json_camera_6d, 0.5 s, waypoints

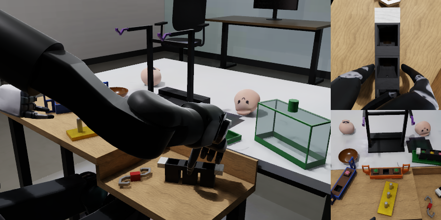R 65 148 880, -32 87 39, 25 -32 91, 42, tips -3 91 170, -5 150 186, -15 93 120, -33 96 122, -55 97 119. L -324 8 940, 81 16 56, 51 29 -81, 49, tips -1 103 160, -1 175 166, 8 104 106, 27 105 107, 46 109 110. Camera 418, -1 -94 -34
{"right": {"position": [0.065, 0.148, 0.880], "rotation": [-0.913, -0.389, 0.119, 0.254, -0.316, 0.914], "gripper": 0.042, "thumb": [-0.003, 0.091, 0.170], "index": [-0.005, 0.150, 0.186], "middle": [-0.015, 0.093, 0.120], "ring": [-0.033, 0.096, 0.122], "little": [-0.055, 0.097, 0.119]}, "left": {"position": [-0.324, 0.008, 0.940], "rotation": [0.295, -0.943, -0.157, 0.505, 0.293, -0.812], "gripper": 0.049, "thumb": [-0.001, 0.103, 0.160], "index": [-0.001, 0.175, 0.166], "middle": [0.008, 0.104, 0.106], "ring": [0.027, 0.105, 0.107], "little": [0.046, 0.109, 0.110]}}

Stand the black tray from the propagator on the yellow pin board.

{"right": {"position": [0.067, 0.134, 0.871], "rotation": [-0.916, -0.388, 0.105, 0.240, -0.317, 0.917], "gripper": 0.050, "thumb": [-0.003, 0.092, 0.169], "index": [-0.005, 0.151, 0.186], "middle": [-0.015, 0.093, 0.120], "ring": [-0.033, 0.096, 0.122], "little": [-0.055, 0.097, 0.119]}, "left": {"position": [-0.325, 0.007, 0.940], "rotation": [0.292, -0.944, -0.154, 0.507, 0.290, -0.812], "gripper": 0.054, "thumb": [-0.001, 0.104, 0.160], "index": [-0.001, 0.175, 0.167], "middle": [0.008, 0.104, 0.106], "ring": [0.027, 0.105, 0.107], "little": [0.046, 0.109, 0.110]}}
